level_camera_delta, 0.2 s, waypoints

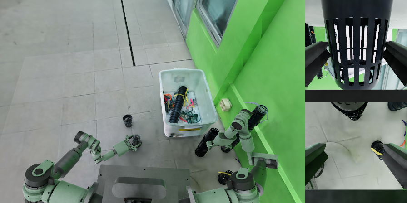R 436 1134 416, -1 100 0, 100 1 -4, 75. L -87 1408 586, 81 13 57, -58 0 82, 74. Camera 1482, 2 83 56, 100 -3 0

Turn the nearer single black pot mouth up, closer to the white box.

R500500500 L502500501500499500501
